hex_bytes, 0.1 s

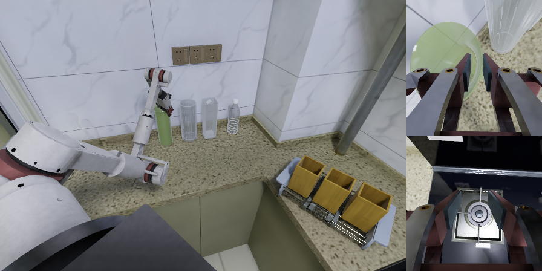R 778 492 68, 53 83 18, 32 0 -95, 40. L -185 518 875, 5 85 53, 83 26 -50, 16. Base. Head 41 37. Camera 728, 0 60 80, 100 0 0

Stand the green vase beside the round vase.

80080080080080080079A8037F77F78078047FE73B800800800800800
